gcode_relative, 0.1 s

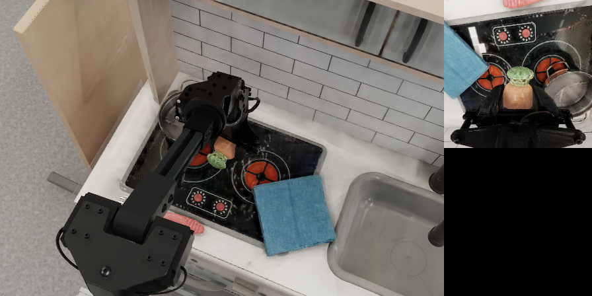R 306 26 79, 2 -2 -100, 10 99 -2, 35. Camera -28 -119 820, 40 18 -90, 42 -91 0

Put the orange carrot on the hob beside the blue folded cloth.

G91 G1 X9.3 Y-11.1 Z-1.8 A0.0 B0.0 C0.0 S0.0
